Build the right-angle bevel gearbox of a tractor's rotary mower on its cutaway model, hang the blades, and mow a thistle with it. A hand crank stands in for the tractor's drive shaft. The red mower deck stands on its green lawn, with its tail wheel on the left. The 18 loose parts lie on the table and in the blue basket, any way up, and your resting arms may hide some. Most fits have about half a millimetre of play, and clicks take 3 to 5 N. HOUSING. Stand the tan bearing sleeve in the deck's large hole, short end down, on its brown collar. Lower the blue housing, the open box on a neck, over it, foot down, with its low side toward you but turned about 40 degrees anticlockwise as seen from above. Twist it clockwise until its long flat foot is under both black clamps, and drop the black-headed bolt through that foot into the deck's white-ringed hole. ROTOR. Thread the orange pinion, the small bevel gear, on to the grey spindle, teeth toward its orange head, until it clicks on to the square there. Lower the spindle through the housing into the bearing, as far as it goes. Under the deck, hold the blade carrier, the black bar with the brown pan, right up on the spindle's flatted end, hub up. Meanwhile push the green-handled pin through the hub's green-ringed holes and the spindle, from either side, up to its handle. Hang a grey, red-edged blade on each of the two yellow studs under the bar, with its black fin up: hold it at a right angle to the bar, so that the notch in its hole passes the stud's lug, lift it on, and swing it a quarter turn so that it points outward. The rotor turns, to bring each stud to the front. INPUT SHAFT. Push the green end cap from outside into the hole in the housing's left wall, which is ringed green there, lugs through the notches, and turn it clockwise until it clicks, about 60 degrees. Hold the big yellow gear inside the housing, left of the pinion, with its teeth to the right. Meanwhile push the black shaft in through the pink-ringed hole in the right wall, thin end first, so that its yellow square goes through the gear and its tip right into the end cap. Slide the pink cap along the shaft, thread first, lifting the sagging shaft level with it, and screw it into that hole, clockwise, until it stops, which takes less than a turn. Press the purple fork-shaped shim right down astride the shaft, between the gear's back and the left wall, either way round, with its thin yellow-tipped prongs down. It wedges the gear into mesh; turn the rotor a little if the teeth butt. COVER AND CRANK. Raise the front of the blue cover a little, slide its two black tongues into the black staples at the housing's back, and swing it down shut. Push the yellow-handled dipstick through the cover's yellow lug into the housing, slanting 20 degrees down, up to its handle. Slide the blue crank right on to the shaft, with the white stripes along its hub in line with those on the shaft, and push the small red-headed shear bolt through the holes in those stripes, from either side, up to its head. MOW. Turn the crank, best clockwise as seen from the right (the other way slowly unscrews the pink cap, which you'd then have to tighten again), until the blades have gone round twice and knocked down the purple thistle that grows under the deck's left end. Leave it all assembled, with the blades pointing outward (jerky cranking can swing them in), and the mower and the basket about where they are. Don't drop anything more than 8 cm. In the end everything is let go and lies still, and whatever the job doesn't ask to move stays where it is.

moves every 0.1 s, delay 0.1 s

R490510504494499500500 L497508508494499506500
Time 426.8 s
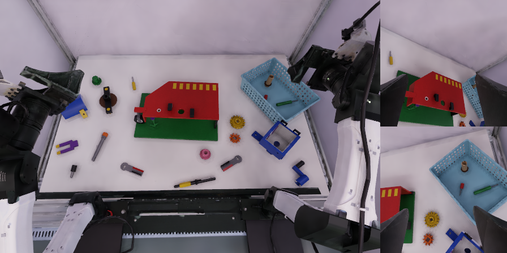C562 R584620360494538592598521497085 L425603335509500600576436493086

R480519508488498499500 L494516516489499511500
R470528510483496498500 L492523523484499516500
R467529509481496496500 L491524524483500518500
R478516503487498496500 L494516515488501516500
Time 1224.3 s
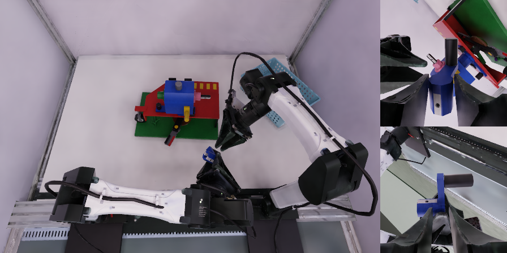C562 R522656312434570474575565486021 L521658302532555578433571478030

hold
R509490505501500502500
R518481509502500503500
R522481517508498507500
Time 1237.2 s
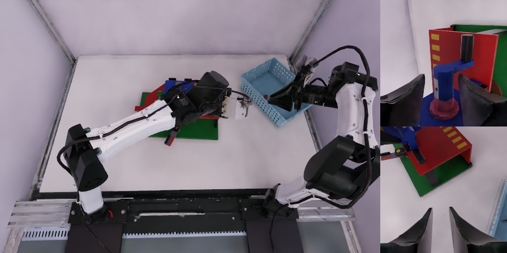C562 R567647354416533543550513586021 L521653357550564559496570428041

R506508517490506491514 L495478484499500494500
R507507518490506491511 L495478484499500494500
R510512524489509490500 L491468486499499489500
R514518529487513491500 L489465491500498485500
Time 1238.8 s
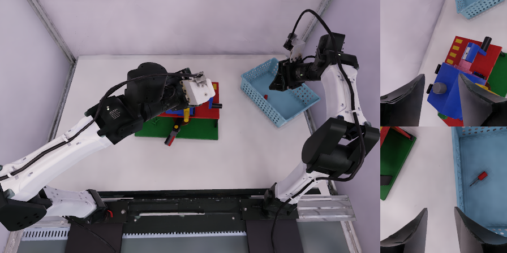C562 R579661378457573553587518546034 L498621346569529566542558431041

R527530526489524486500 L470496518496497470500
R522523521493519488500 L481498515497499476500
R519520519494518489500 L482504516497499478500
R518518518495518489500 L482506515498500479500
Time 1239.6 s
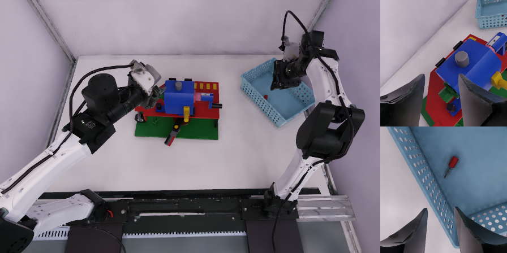C562 R588674386488587547599506513034 L475630355565510575570529435041

R512516518498516493500 L480505506501502483500
R510517518499517494500 L479504503502503484500
R508519518499517495500 L477504501502504484500
R506522520499519495500 L467509500502503482500
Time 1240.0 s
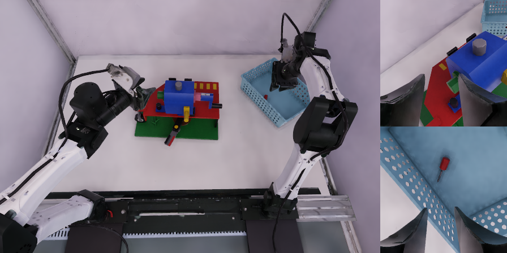C562 R589679388497590543600503500034 L465634357563501577576517437041

R505520518499516496500 L475506500502504486500
R504522517499516496500 L477504495503507487500
R504522516500517497500 L477502490504509488500
R504524518500519497500 L467508487504510487500
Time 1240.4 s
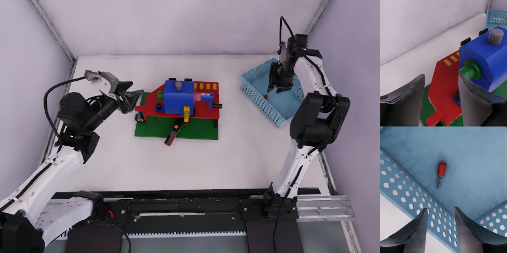C562 R589685391503592539599502486034 L454638357562493578578506438041

R503520516501515497500 L477506489504509490500
R503520515501515497500 L481505483504512493500
R503518515501514497500 L484504479504515496500
R503517515502514497500 L480511479502514498500
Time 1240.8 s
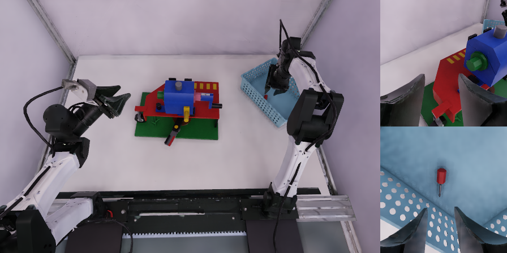C562 R589691393508593536597502474034 L444639353565485575576501435041

R504514513502510496500 L480515480500512499500
R503510510502507496500 L489516480499513501500
R504505509502505496500 L493517481499512501500
R504505508502504496500 L493516484498510502500
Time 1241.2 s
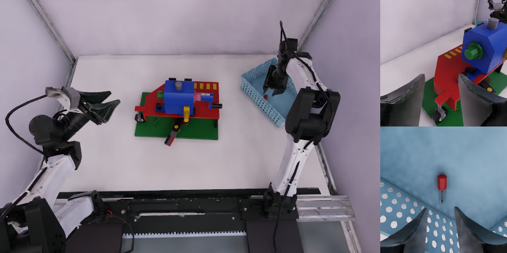C562 R589693394510593536595502468034 L438641348570483570571501429041

R504505508502503496500 L496515489498508501500
R503505507501502496500 L496514491497506501500
R503505507501502496500 L496515492497505501500
R502503505 L494517493496503501500
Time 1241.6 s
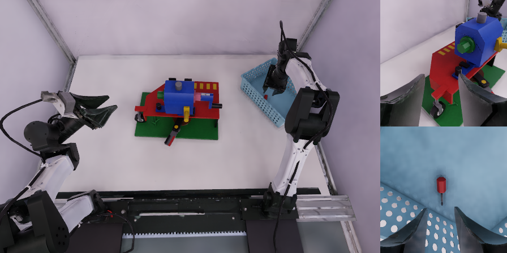C562 R589694395512592536594501466034 L436642345574483565566503425041

R502501503 L493518494495503501500
R502498502 L493518494495503501500
R501497501 L494517495495502500500
R500497500 L495516497495502500500
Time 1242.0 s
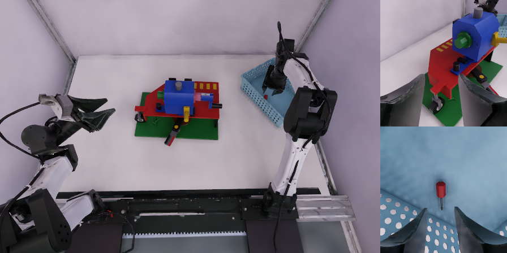C562 R590695396515592536594499465034 L435643343575485564565504424041

R500498499 L497515499495501499500
L497513501495501499500
L497513502495500499500
L497514502495500499500
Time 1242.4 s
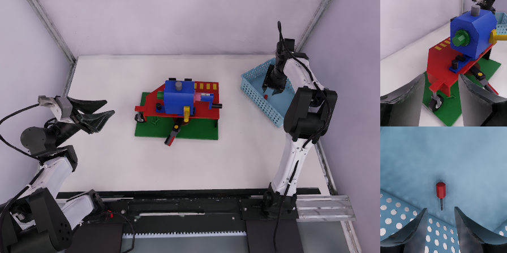C562 R590695396515592537594499465034 L435644342576485563564504423041

L497512502495500499500
L498509501497500499500
L499504501
hold
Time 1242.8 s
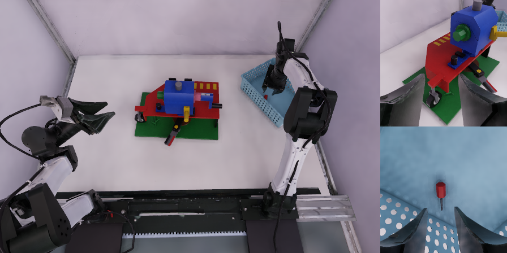C562 R590695396515592537594499465034 L434647343576487564564500423041

hold
L500498499
L500498500
hold
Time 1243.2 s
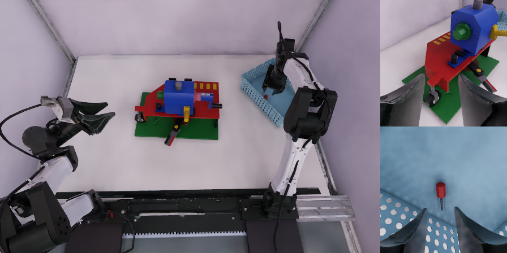C562 R590695396515592537594499465034 L434647343576487564564500423041

hold
hold
hold
R502509498499499502500
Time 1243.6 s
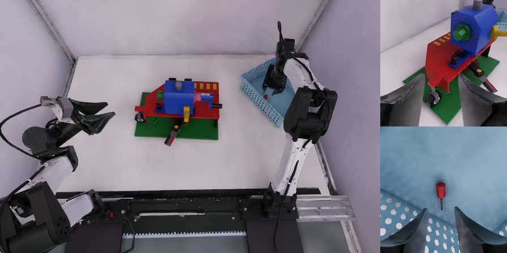C562 R590695396515592537594499465034 L434647342576487563564501423041

R504517498499499503500
R505523497498499503500
R505526500
R505525504499499500500
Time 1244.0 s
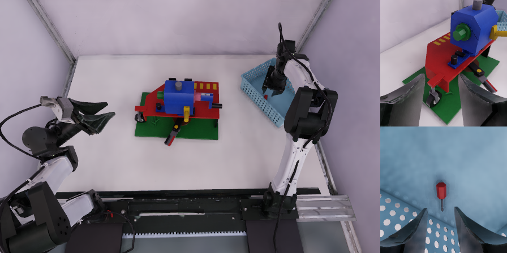C562 R591697396512592536594501465034 L434647342576487563564500423041

R503525507
R502528506499499499500
R502530504
R501529503
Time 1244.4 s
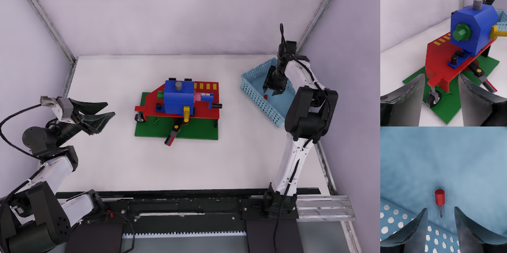C562 R591698398513591539593502464034 L434647342576487563564500423041

R502529503
R502528503498499499500
R502526502
R502522500
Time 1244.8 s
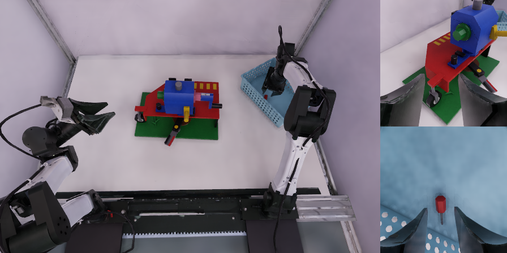C562 R591701399513591539593502464034 L434647342576487563564500423041

R502520499497499499500
R501520498496500499500
R501520497496499499500
R501520497496500499500
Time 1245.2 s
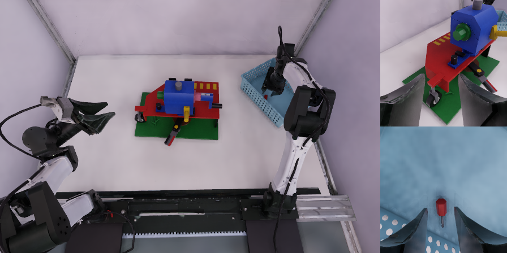C562 R592702400513591540593502464034 L434647342576487563564500423041

R501518497497500499500
R502512498
R502505499
hold
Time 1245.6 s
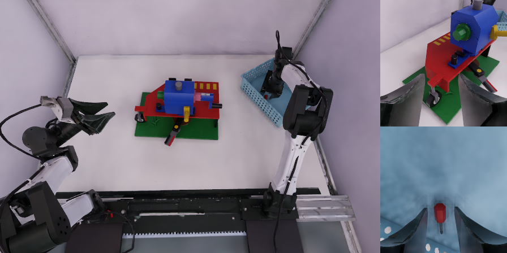C562 R592707399513592537593501464034 L434647342576487563564500423041

hold
hold
hold
hold
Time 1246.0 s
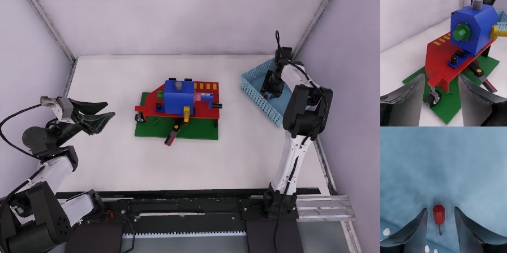C562 R592706399514592537593500464034 L434647342576487563564500423041

R499499500500500500465
R499499499500500500465
R499499500500500500476
R499499500500500500486
